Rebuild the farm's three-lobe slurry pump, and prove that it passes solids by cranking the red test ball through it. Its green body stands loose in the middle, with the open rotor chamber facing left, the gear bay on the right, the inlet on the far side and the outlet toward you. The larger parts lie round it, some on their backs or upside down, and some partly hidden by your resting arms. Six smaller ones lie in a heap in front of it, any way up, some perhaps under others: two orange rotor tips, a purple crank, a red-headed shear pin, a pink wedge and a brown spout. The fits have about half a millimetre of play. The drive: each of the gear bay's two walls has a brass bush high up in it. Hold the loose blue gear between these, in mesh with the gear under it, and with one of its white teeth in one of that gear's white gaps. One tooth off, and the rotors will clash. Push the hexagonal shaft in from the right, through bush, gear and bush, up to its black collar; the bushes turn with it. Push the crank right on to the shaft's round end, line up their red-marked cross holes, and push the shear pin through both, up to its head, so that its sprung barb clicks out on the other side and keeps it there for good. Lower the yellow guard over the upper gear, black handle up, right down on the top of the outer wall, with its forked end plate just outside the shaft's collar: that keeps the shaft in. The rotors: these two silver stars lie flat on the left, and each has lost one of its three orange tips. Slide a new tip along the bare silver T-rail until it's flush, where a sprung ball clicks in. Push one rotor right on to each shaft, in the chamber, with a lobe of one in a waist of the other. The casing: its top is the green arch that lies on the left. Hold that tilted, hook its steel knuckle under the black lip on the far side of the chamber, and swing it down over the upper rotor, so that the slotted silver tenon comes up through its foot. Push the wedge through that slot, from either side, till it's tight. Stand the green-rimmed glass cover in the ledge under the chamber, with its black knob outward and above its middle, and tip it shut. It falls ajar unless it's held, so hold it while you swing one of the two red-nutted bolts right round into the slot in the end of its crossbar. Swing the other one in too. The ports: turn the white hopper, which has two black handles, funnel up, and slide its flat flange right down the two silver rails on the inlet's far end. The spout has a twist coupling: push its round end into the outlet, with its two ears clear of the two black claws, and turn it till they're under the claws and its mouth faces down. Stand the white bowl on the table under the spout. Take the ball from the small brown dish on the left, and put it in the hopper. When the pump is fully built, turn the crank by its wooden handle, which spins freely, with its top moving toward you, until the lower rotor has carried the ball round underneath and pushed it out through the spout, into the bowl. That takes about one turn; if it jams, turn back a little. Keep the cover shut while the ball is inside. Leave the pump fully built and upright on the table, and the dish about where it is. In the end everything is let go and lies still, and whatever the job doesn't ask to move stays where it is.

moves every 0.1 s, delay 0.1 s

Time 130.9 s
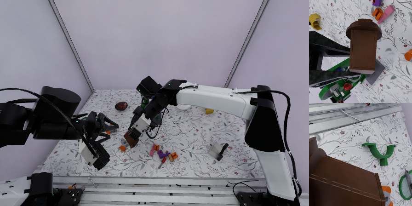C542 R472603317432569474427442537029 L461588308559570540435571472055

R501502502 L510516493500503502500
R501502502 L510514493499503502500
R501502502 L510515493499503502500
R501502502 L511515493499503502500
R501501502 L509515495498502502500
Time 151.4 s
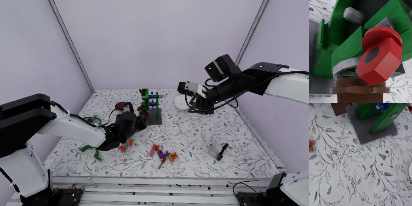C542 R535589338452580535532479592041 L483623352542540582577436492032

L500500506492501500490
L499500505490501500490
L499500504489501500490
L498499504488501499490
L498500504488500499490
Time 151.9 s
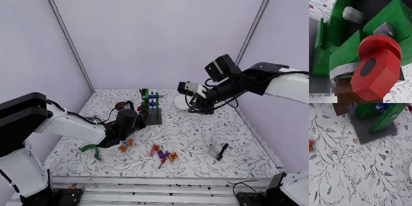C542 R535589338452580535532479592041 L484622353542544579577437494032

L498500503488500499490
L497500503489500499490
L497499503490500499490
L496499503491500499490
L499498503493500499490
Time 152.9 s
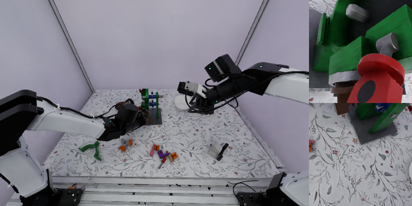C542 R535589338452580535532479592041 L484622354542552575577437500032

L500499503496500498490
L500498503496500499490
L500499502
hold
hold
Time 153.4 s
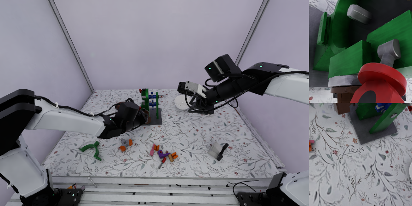C542 R535589338452580535532479592041 L484622354542554573577436503032

hold
hold
L499500501501500505490
L499500501500500510490
L499500500500500514490
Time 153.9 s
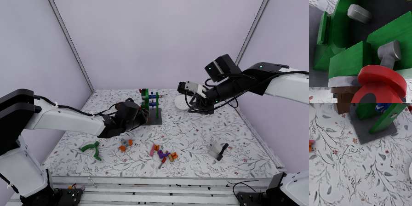C542 R535589338452580535532479592041 L484622354541556572578437504032

L499501500501500517490
L499501501502500519490
L499501501503500521490
L498502502504499522490
L498502502504499522490
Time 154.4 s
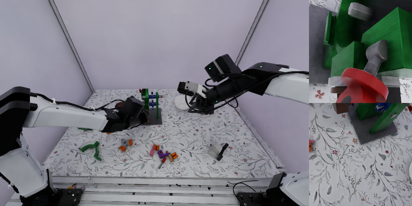C542 R535589338452580535532479592041 L484622354531564570588452505032

L498502501504500522490
L498501501503501522490
L498501501503501523490
L498501501503501523490
L498501501503501523490
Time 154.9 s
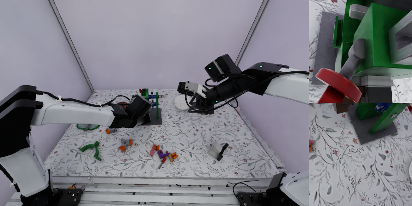C542 R535589338452580535532479592041 L483622354518570569595470505032

L498501501503501522490
L498501501503501522490
L498501501503501522490
L498501501504501517490
L499501501504501512490
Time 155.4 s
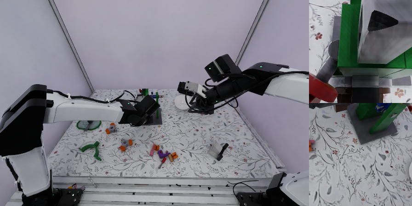C542 R535589338452580535532479592041 L483622354503573569600491505032

L499500501504501508490
L499501501504501507490
L499500501504500506490
L500500500502500504526
L500500500500500500526
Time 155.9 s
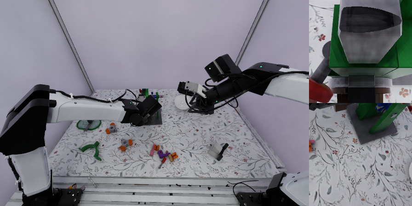C542 R535589338452580535532479592041 L483622354501573569600496504032

L500499500500500499524
hold
hold
hold
R510502499499507502500 L499490489499500499519
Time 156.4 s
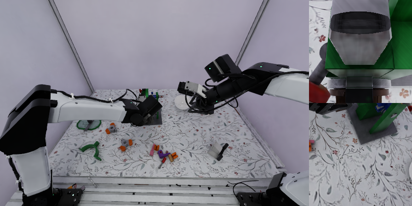C542 R535589338452580535532479592041 L483622354500573569600496504056

R520504498498515503500 L499481479499500499519
R528505497498520505500 L508473470496501498513
R532502498499524506500 L517464465493501496500
R525497502501521506500 L519464470494500494500
R522498503501520506500 L523476471489499493500
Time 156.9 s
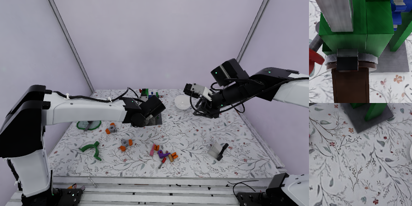C542 R542591336456581539546483587041 L486617348502575566600496502075

R522501503500520506500 L522493468483498495500
R524504502499520506500 L526502467480498496500
R524502502500521506500 L526521463478499497500
R523500502501520506500 L521538458477499500500
R523501502501520506500 L517546456476499500500
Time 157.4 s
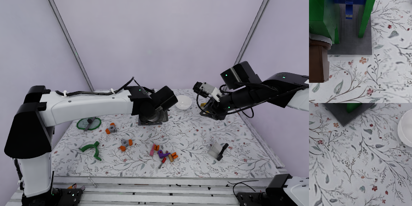C542 R551592336462580547565487575041 L499612340509584554599487503075

R518501503501516504500 L513534466481498500500
R519502503500517504500 L515530467481497498500
R521503502500519505500 L518528466480496498500
R524505501500519505500 L520529466480496498500
R527504501500521505500 L517531464477496500500
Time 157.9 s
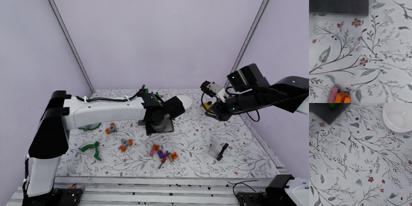C542 R558593335469579552578491562041 L506622331510592537599486508075

R525502502501521505500 L511530465477495501500
R523503501500520504500 L507525468478495501500
R518504501500515503500 L503518474482495501500
R513504501500511502500 L500515475480495501500
R509504500500507501500 L498513477479495501500
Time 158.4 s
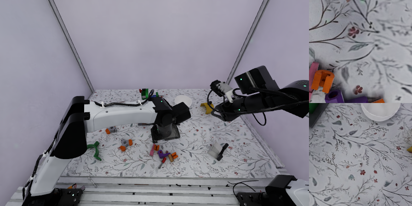C542 R564593336475578557588494548041 L510629324510598520598487514075

R507505500500505501500 L497513477479495502500
R506504499500504501500 L492513480476493503500
R506504499500504500500 L489513482473491503500
R504502500501503500500 L488510485477492503500
R502500501 L487509483475491503500
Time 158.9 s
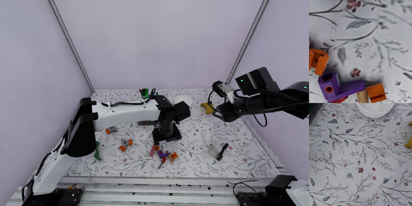C542 R566594335477579557590495544041 L511632320511599497597490523075

L487508480473491503500
R499499502 L491506480477493502500
R499499502 L491506483482494503500
R499499501 L492504485487496504500
L495502486491497503500
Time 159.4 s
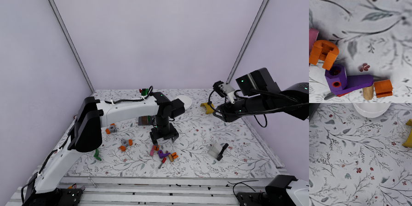C542 R566594336478578558590494543041 L509633318512598482595494530075

L495503488492498503500
L494504488493498503500
L494504490494498503500
L496505493496498503500
L496505496497499502500
